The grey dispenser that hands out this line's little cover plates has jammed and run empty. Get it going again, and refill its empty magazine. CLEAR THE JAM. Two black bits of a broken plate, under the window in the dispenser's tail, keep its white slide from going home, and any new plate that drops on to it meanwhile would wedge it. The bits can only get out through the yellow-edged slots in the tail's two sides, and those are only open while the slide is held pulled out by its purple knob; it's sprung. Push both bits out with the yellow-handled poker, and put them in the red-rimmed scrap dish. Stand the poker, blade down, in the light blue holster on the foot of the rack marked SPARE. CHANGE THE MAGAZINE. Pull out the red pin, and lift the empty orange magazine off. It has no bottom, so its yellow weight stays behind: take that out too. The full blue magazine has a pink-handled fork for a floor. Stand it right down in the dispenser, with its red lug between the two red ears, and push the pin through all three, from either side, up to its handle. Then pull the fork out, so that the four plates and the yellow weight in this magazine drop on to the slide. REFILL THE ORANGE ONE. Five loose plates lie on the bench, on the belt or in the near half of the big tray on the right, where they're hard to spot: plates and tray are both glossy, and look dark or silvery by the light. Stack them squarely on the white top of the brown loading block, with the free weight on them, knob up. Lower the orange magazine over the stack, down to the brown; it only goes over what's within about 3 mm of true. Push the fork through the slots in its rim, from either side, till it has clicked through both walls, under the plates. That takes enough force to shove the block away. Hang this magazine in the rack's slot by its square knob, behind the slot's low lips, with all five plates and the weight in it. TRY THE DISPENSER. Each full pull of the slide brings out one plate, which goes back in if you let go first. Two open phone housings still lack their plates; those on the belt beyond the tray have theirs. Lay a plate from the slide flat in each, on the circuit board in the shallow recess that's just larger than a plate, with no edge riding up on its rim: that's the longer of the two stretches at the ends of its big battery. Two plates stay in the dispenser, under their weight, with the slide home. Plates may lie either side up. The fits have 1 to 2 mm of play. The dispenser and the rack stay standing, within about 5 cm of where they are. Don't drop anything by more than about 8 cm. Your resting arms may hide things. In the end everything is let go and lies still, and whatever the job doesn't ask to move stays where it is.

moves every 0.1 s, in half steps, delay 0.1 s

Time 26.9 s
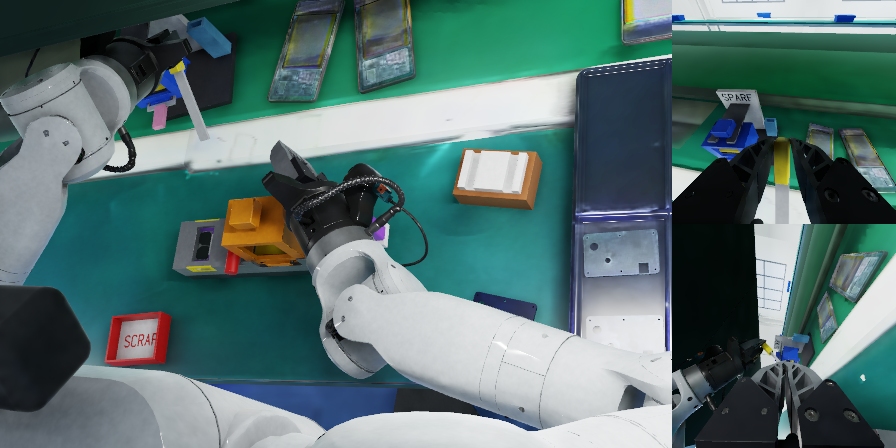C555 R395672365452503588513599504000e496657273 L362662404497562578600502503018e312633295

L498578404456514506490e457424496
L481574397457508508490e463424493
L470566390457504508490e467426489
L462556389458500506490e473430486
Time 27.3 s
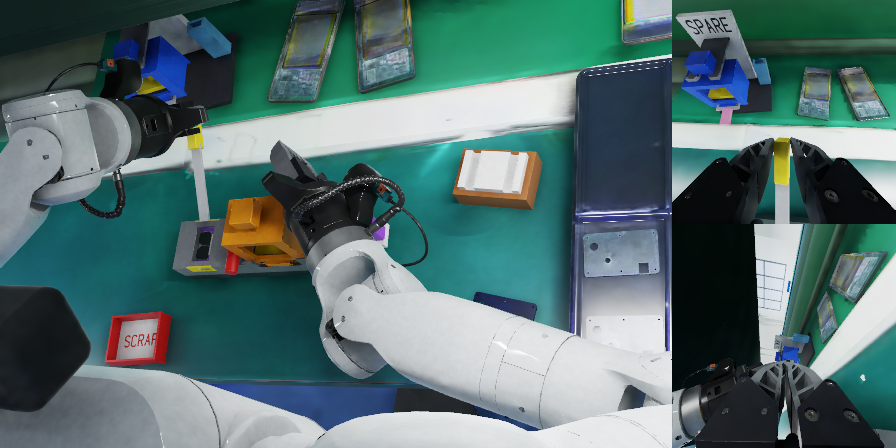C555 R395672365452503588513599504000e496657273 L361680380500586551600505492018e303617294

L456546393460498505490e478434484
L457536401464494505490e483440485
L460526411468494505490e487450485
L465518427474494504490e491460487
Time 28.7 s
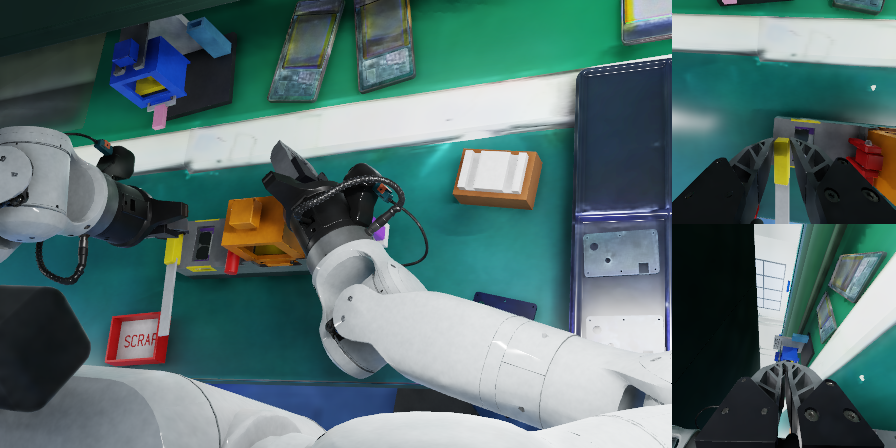C555 R395672365453503588514599504000e496656273 L349690352495598517600506496018e298600290

R506502499 L504512498
R508502499502500496500 L502510498
R510504499 L502510498
R508502501500502496500 L502508498
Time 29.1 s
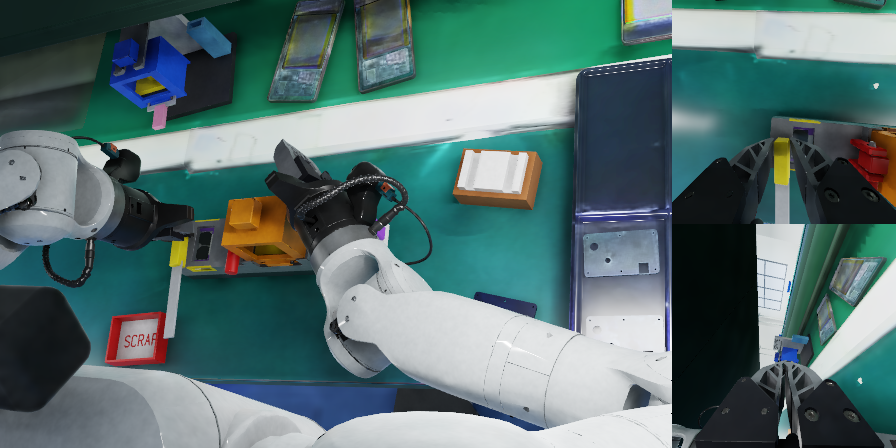C555 R396672365452503588515599505000e497656273 L350692352495598517600506496018e298602290

R512506501499502494500 L500508496
R514508499501502494500 L496506496
R516512499501504492500 L493506495
R516516499499504492500 L492506495
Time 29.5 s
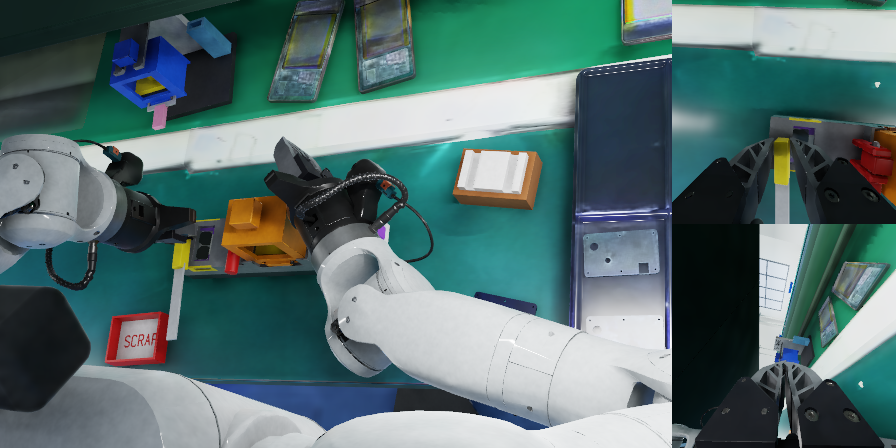C555 R397671365453502588518598507000e498655274 L350693351495598517600505496018e298602290

R516520499499502492500 L493508495
R518522496501502490500 L493508493
R520524496499504488500 L491510493
R522528498499504488500 L491510491
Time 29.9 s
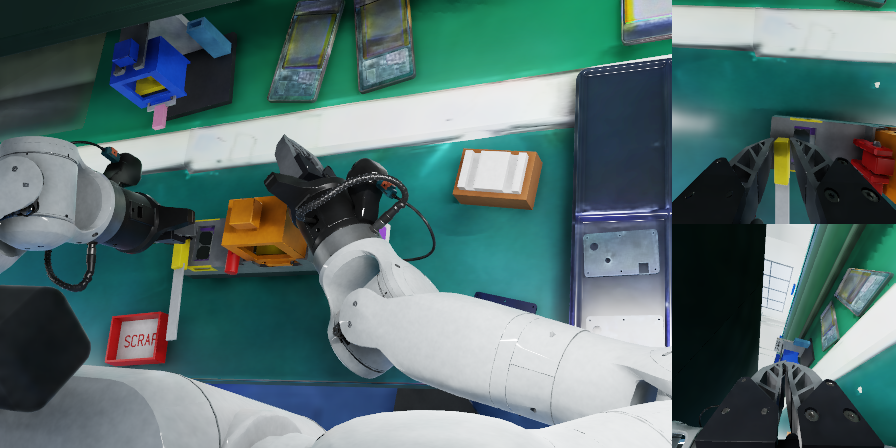C555 R398670365454501589522597510000e499655274 L350693351496598518600505496018e298601289

R518526498497502490500e505502486 L491510491
R518526498495504492500e502504482 L491510491
R518528498493504495500 L491510491
R514526497496504496500 L491510491
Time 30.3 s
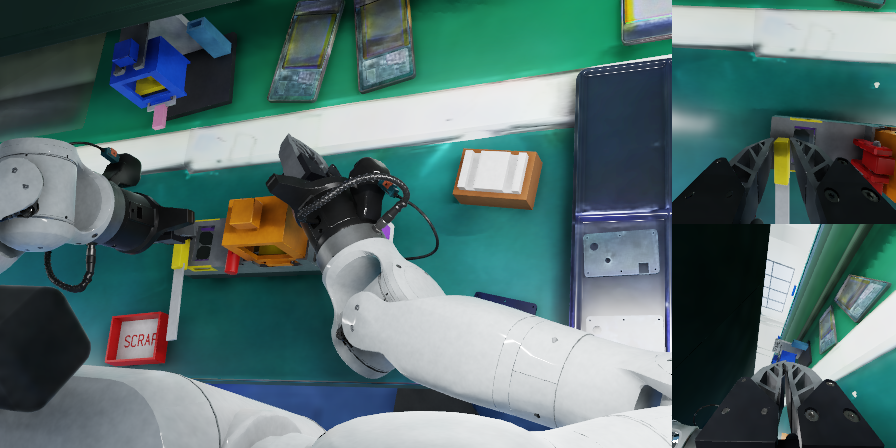C555 R399670365454501589525596512000e499655273 L350693351496598518600505496018e298600289

R512526497496502496500 L491510491
R512526497494502497500 L491510491
R512528497494502497500 L491510491
R512528497494502497500 L491510491
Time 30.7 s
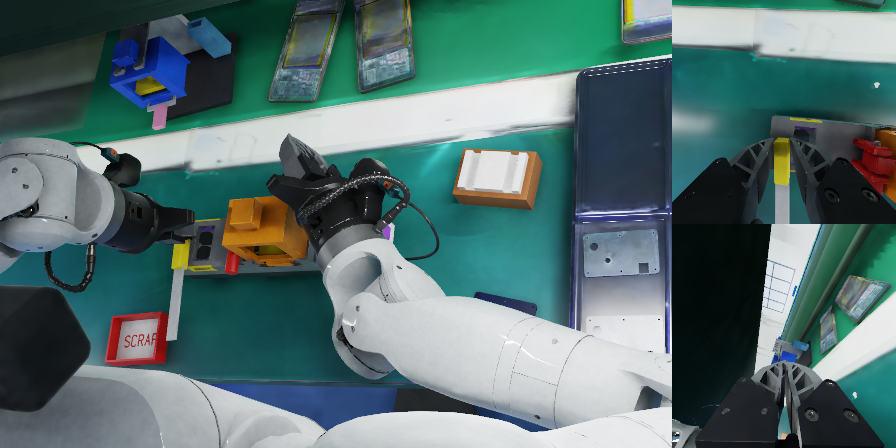C555 R399670365454501589525596512000e499655273 L350693351496598518600505496018e298600289

R512528497493502495500 L491510491
R512528497493502495500 L491510491
R512528497494502497500 L491510491
R512526497494502497500 L491510491
R512528497494502497500 L491510491
R512528497494502497500 L491510491
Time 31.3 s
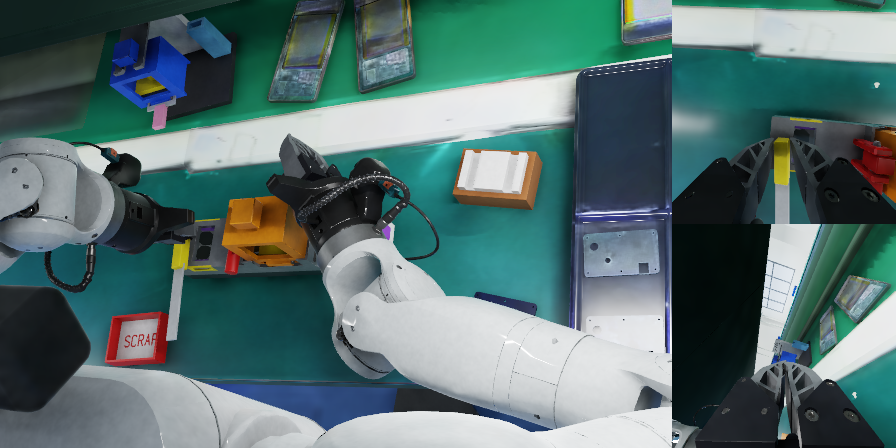C555 R399670365454501589525596512000e499655273 L350693351496598518600505496018e298600289

R512528497494502497500 L491510491
R512528497493502495500 L491510491
R503526494494502497500 L491510491
R495524490494500499500 L491510491
R487520487494498499500 L491510491
R482520483494498501500 L491510491
R487520485494498499500 L491510491
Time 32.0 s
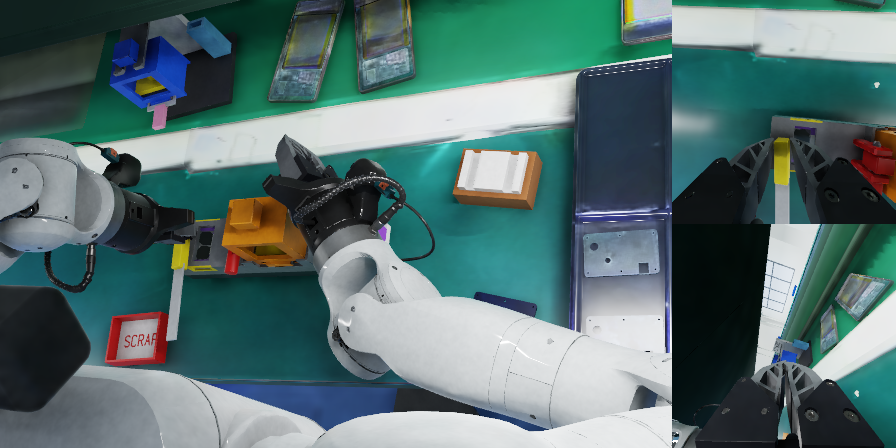C555 R398670365454501589525596512000e498656273 L350693351496598518600505496018e298600289

R489520485 L491510491
R491518487 L491510491
R499518488 L491510491
R507520491e503504484 L491510491
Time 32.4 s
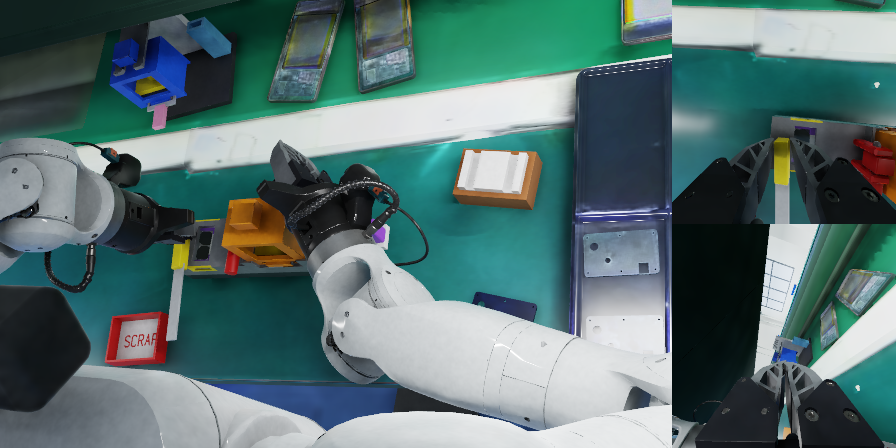C555 R396670364454502589525596511000e497656273 L350693351496598518600505496018e298600289

R511520493e504504482 L491510491
R518522496494504499500 L491510491
R520524496496504496500 L491510491
R520526496495504494500 L491510491
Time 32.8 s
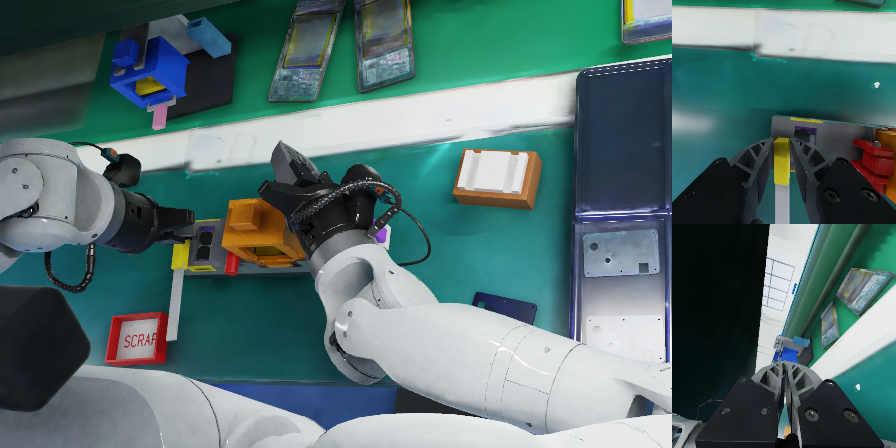C555 R397670364453501588524596512000e498657271 L350693351496598518600505496018e298600289

R522526496493504495500 L491510491
R520530496497504490500 L491510491
R518532494501504484500 L491510491
R518536494500504480500 L491510491
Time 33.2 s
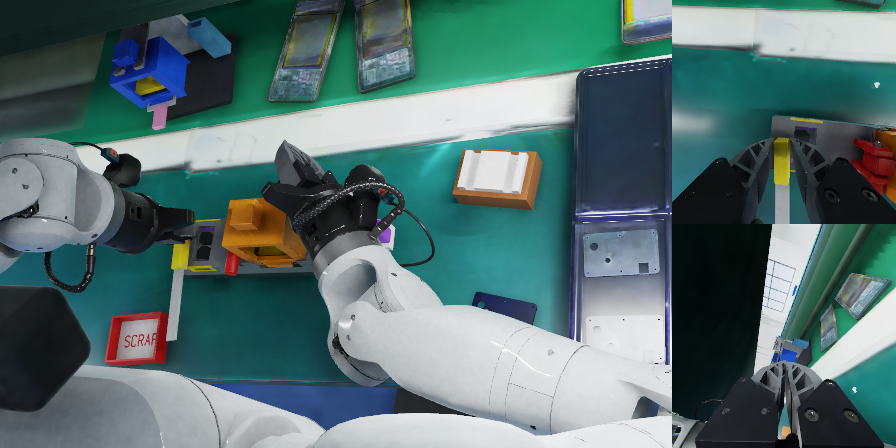C555 R398670363454501589527595513000e498656271 L350693351496598518600505496018e298600289

R520536494500504480500 L491510491
R520534494499504486500 L491510491
R518534494499504484500 L491510491
R517538492500504480500 L491510491
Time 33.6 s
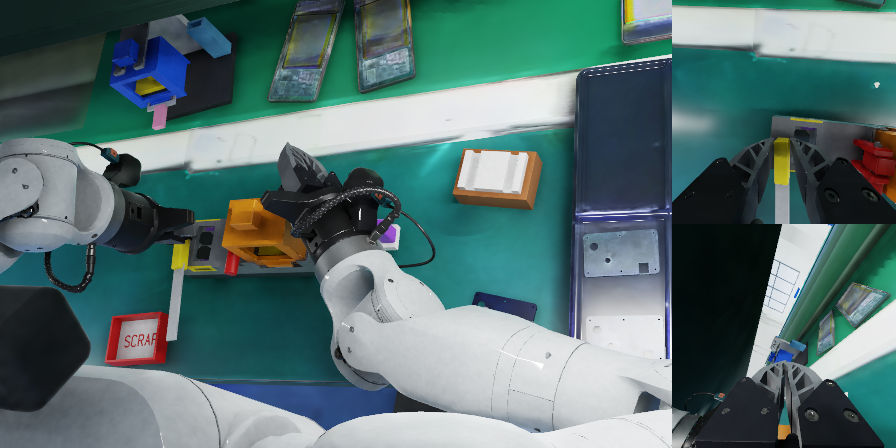C555 R398671363455501589538591518000e499656272 L350693351496598518600505496018e298600289

R517538492502504478500e503502488 L491510491
R517540492502504478500e501504486 L491510491
R518538494499506484500 L491510491
R516536495495504488500 L491510491
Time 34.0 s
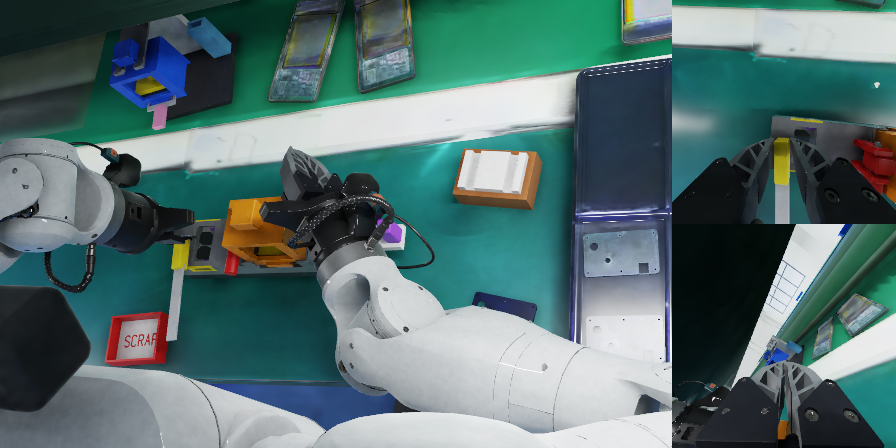C555 R399672362456500590547585523000e499656272 L350693351496598518600505496018e298600289

R516534495493504493500 L491510491
R514534495493504495500 L491510491
R514534495492504495500 L491510491
R514534495492502495500 L491510491
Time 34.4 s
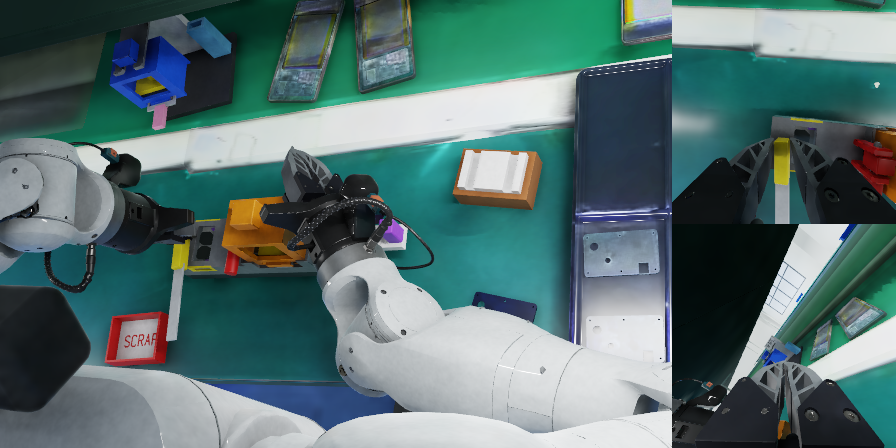C555 R399673362457500590549584523000e499656272 L350693351496598518600505496018e298600289

R514534495492502495500 L491510491
R514532495492502497500 L491510491
R514532495492502497500 L491510491
R514532495492502497500 L491510491
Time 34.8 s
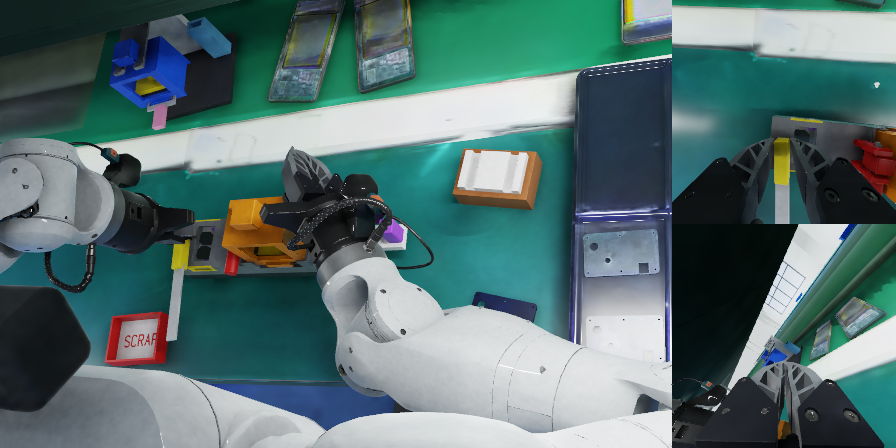C555 R399673362457501590549584523000e499656272 L350693351496598518600505496018e298600289

R514532495493502495500 L491510491
R514534495493504495500 L491510491
R514532495493504495500 L491510491
R514532495492504497500 L491510491
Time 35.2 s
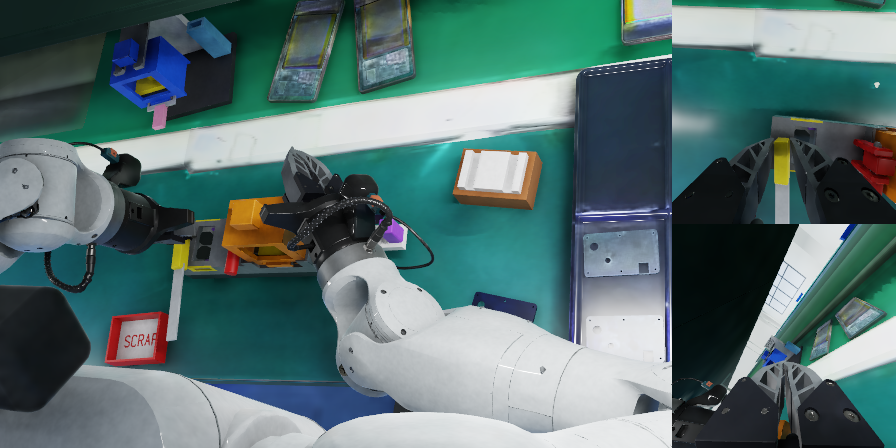C555 R399673362457500590549584523000e499656272 L350693351496598518600505496018e298600289

R514532495492502497500 L491510491
R514532495492502497500 L491510491
R513540491497502484500 L491510491
R513548487502500472500 L491510491
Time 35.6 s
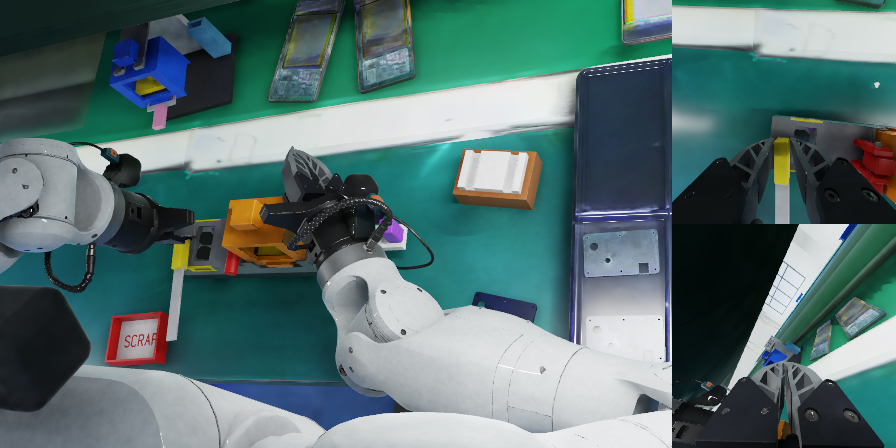C555 R399673362457501590550583524000e499656272 L350693351496598518600505496018e298600289

R515552485503500468500 L491510491
R517554486503502468500 L491510491
R519556486503500468500 L491510491
R519556484503498468500 L491510491
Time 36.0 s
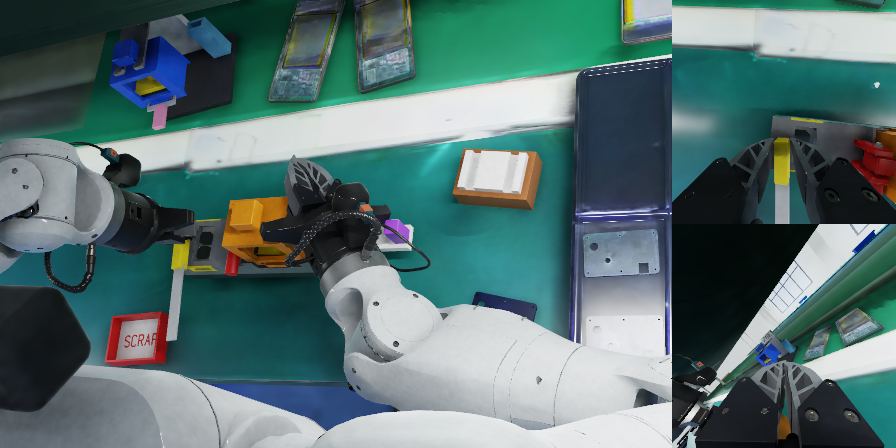C555 R399675360456501590564570531000e499655273 L350693351496598518600505496018e298600289

R521556482503498470500 L491510491
R523554482504496472500 L491510491
R522554480502494472500 L491510491
R524554480502494474500 L491510491
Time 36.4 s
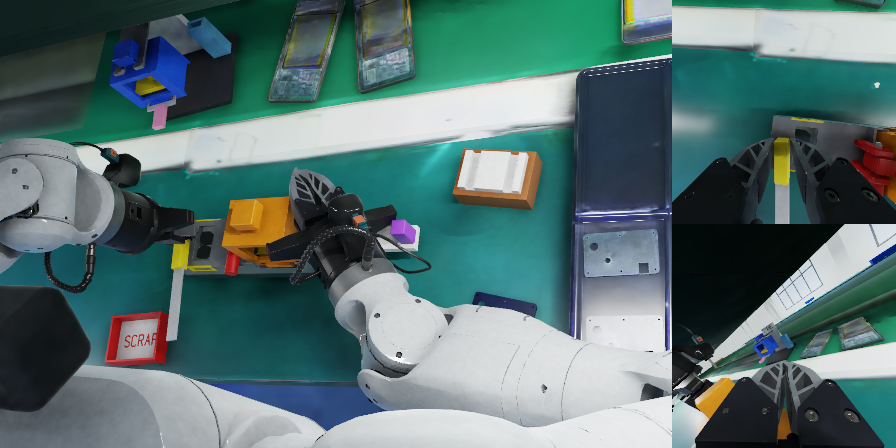C555 R398679358451501587573555540000e501654274 L350693351496598518600505496018e298600289

R524548478500492480500 L491510491
R522546474499488484500 L491510491
R522542472497486486500 L491510491
R520542474495486488500 L491510491
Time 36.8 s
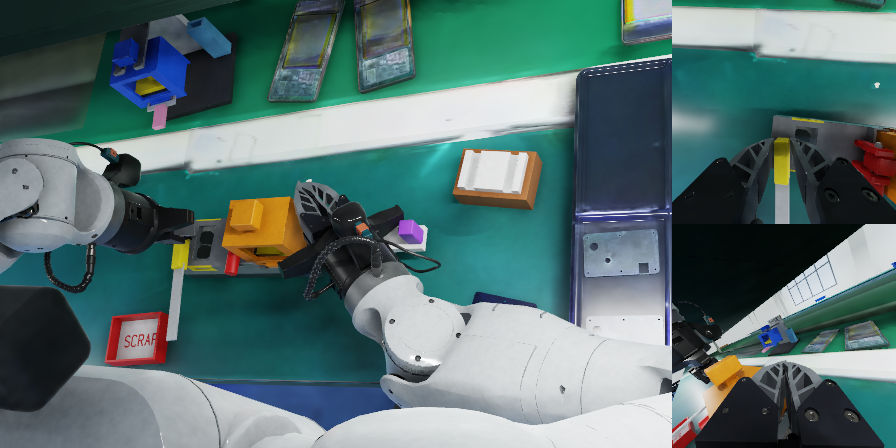C555 R398681354442502581573545552000e505651275 L350693351496598519600505496018e298600289

R521538482495494492500 L491510491
R521538484495494492500 L491510491
R520538480495492492500 L491510491
R521538482493492491500 L491510491
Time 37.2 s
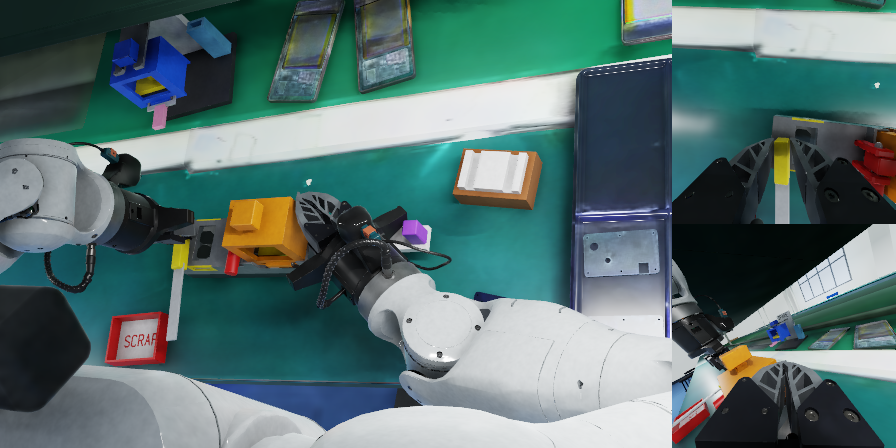C555 R398681351436501577570543558000e508649275 L350693351496598519600505496018e298600289

R521538484493494491500 L491510491
R519536484495494492500 L491510491
R519536484495494492500 L491510491
R519534488495496492500 L493510491
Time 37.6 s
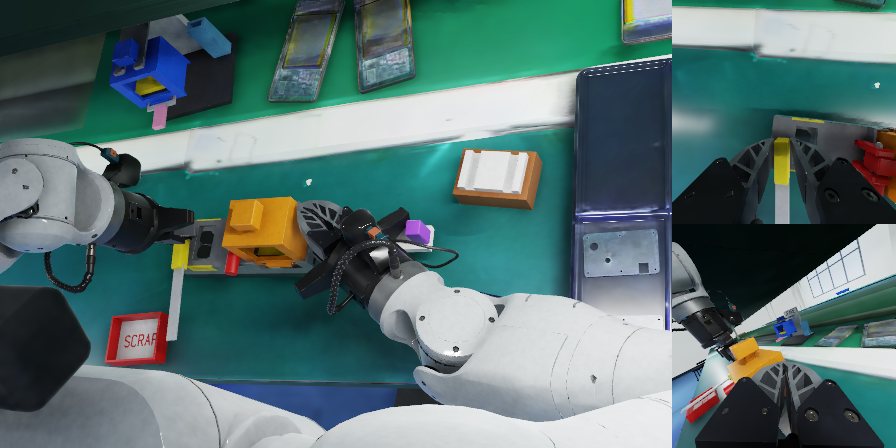C555 R398682349430501572566541563000e510647275 L350693351496598519600505496018e298600289

R517532490493498493500 L493510491
R513530491493500495500 L491510491
R511528493495500494500 L491510491
R509526493496500496500 L491510491
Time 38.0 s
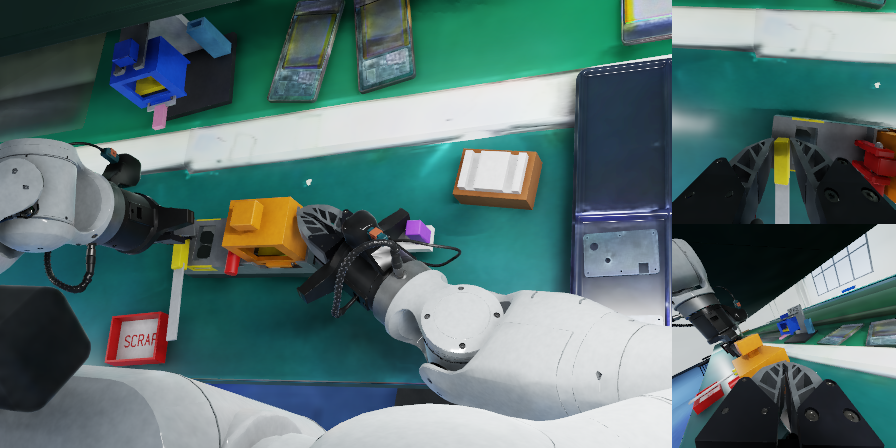C555 R398682348428502569564540566000e511646276 L350693351496598519600505496018e298600289

R507524493496502496500 L493510491
R508522495496502496500 L493510491
R505522493496502496500 L491510491
R503520494 L491510491
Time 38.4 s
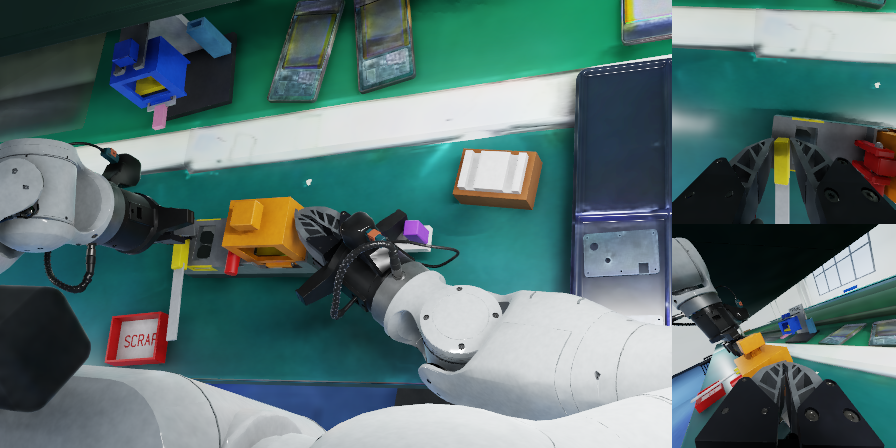C555 R397682347427502569563540566000e511646276 L350693351496598519600505496018e298600289

R503518494 L491510491
R503518492496500498500 L493510491
R501516492 L493510491
R501518492 L491510491
